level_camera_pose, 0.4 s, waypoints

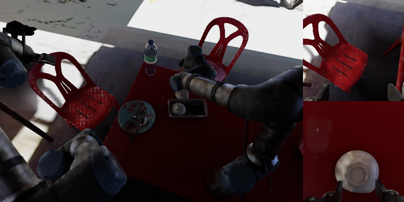R 213 906 648, 0 100 0, 100 0 2, 54. L -454 552 522, 2 88 48, 100 0 -4, 87. Camera 974, 1 85 52, 100 -1 0
R553726412500600500600500502054 L387638380502588548600500496087

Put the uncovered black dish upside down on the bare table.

R568724383500600500600500502054
